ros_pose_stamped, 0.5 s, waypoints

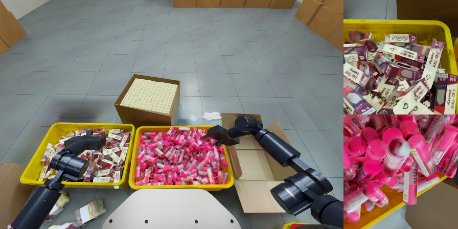R 585 -225 305, 20 49 -85, 13 84 52, 92. L 581 418 380, 74 1 -67, 0 -100 -1, 92. Base. Camera 154 0 1122, 62 0 -79, 0 -100 0
right_pose: {position: {x: 0.5851, y: -0.2253, z: 0.3045}, orientation: {x: 0.091, y: 0.957, z: 0.265, w: 0.078}}
right_gripper: {position: 0.0915}
left_pose: {position: {x: 0.5813, y: 0.4184, z: 0.3801}, orientation: {x: -0.915, y: -0.001, z: -0.404, w: 0.005}}
left_gripper: {position: 0.0920}
base: {forward: 0.0000, left: 0.0000, turn_left: 0.000}

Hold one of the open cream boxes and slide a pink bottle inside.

right_pose: {position: {x: 0.5842, y: -0.2215, z: 0.3058}, orientation: {x: 0.126, y: 0.952, z: 0.270, w: 0.063}}
left_pose: {position: {x: 0.5812, y: 0.4185, z: 0.3801}, orientation: {x: -0.915, y: -0.001, z: -0.404, w: 0.005}}
left_gripper: {position: 0.0910}
base: {forward: -0.0001, left: 0.0000, turn_left: 0.000}
